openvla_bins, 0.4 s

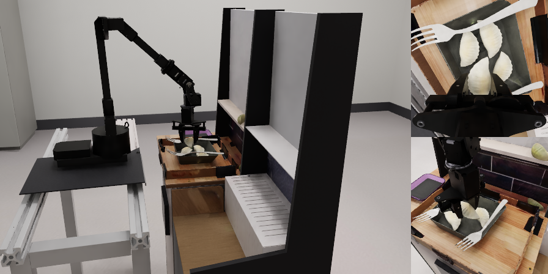R -48 4 1156, 2 95 31, 99 3 -16, 31. Camera 451, 0 -94 -33

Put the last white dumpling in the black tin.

129 137 127 129 131 131 41
